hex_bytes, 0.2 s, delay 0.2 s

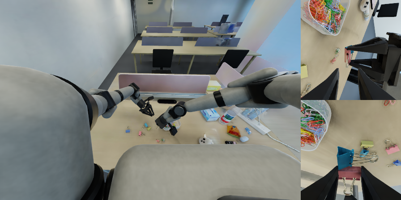R 63 575 339, -28 91 30, -72 0 -70, 32. L 14 542 389, 71 50 -49, 36 -86 -36, 27. Base. Camera 689, 0 71 71, 100 0 0

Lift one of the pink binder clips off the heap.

800800800800800800B207FC7FE84E7F07F1807C18800800800
